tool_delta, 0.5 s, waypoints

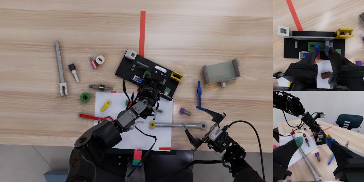R 188 1079 -10, -74 3 67, 67 1 74, 69. L 72 1163 127, 25 80 55, 90 1 -43, 14. Camera 1209, 0 100 7, 100 0 0

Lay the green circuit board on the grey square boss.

R500500499500500500501 L501502500499501499515
